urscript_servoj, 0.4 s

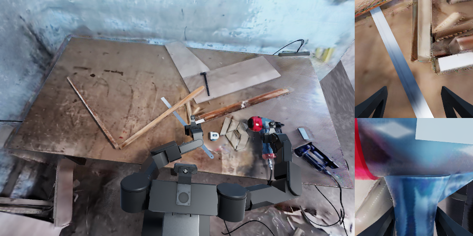R joints -34 62 34 -57 -67 23 55, 477 -556 89, 42 9 -90, 15 -99 -3, 48. L joints 41 9 -67 69 14 78 -68, 514 -39 76, 65 18 -74, 26 -97 0, 68. Camera -82 29 1271, 48 3 -88, 9 -100 2
servoj([-0.5987, 1.0798, 0.6013, -0.9867, -1.1645, 0.4093, 0.9586]) # right
rq_move(132) # right
servoj([0.7184, 0.1532, -1.1618, 1.1988, 0.2513, 1.3569, -1.1855]) # left
rq_move(82) # left

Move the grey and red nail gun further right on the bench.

servoj([-0.6014, 1.1259, 0.6056, -0.9663, -1.1674, 0.3979, 0.9609]) # right
rq_move(242) # right
servoj([0.7182, 0.1556, -1.1612, 1.1971, 0.2520, 1.3569, -1.1855]) # left
rq_move(80) # left
